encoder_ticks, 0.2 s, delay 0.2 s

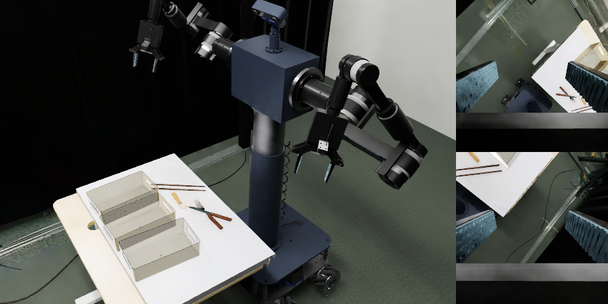R joints 49 -7 -113 99 120 -20, 353 -502 447, 30 -1 -96, 59 -78 19, 84. L joints -53 -7 -113 79 -124 119, 349 498 451, 30 0 -95, 63 -75 20, 84. Torso joints 189. Base. Camera 1209 1199 1280, -51 -65 -56, -79 62 0
2604,1970,765,3176,3419,1819,84,1447,1973,765,2942,640,3399,84,189,0,0,2048

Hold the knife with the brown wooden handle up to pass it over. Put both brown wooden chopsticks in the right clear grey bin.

2501,2066,776,3135,3356,2041,56,1564,2078,765,2982,730,3149,37,189,0,0,2048
